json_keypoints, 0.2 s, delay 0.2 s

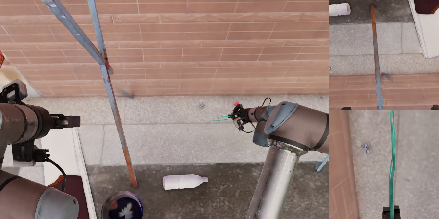R 730 -299 388, 37 44 -82, -91 -2 -42, 5. L 376 361 1038, 48 -1 -88, 1 100 -1, 88. Camera 82 73 1631, 49 0 -87, 1 -100 0
{"right": {"points": [685.5, -351.4, 486.6, 741.0, -298.4, 393.5, 718.6, -299.0, 383.2]}, "left": {"points": [318.6, 362.8, 1143.0, 376.5, 415.1, 1037.1, 375.4, 307.5, 1038.0]}}

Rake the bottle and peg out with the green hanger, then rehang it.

{"right": {"points": [807.0, -470.0, 470.5, 868.1, -416.8, 381.4, 850.8, -417.2, 371.5]}}
